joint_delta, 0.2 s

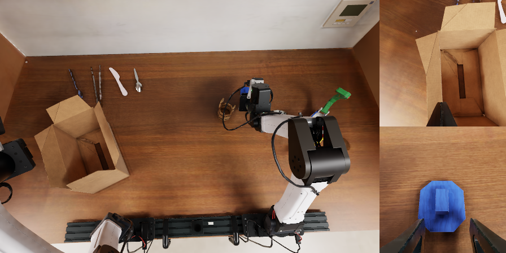R joints 4 117 57 20 8 3, 498 -239 28, 75 -9 -65, -8 -100 5, 40. L joints 50 67 90 -79 16 23, 200 418 325, 53 22 -82, 39 -92 0, 0. Camera 67 31 793, 36 -2 -93, -3 -100 0

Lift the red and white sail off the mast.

R489424553351467520499
